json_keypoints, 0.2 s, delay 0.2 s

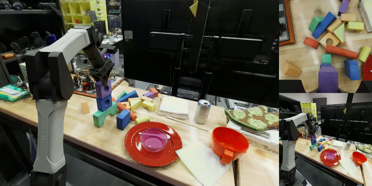R 409 131 219, 45 -4 -89, -7 -100 1, 32. Camera -88 -338 537, 77 41 -49, 47 -88 1
{"arm": {"points": [354.5, 135.6, 325.6, 410.7, 157.0, 218.5, 407.3, 105.1, 219.0]}}

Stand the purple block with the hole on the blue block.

{"arm": {"points": [358.9, 140.5, 317.2, 413.2, 146.0, 209.9, 412.0, 126.0, 210.1]}}
